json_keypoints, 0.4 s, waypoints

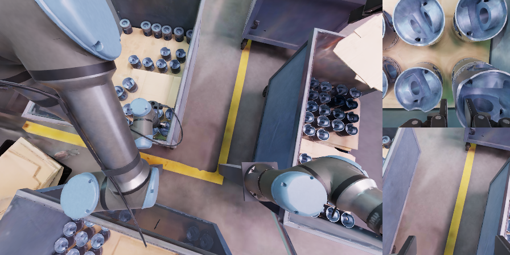R 376 -372 744, 46 1 -89, -2 -100 -2, 87. L 288 199 164, 0 0 -100, -16 -99 0, 23. Camera 100 -1 961, 22 0 -97, 0 -100 0
{"right": {"points": [319.9, -372.6, 849.9, 376.4, -318.3, 744.4, 374.7, -425.3, 742.7]}, "left": {"points": [288.3, 199.3, 283.7, 284.3, 177.8, 163.7, 291.3, 220.8, 163.7]}}

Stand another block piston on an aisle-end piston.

{"right": {"points": [319.9, -372.6, 849.9, 376.4, -318.0, 744.4, 374.7, -425.6, 742.7]}, "left": {"points": [363.8, 255.8, 309.6, 359.4, 234.5, 189.6, 367.3, 277.1, 189.6]}}
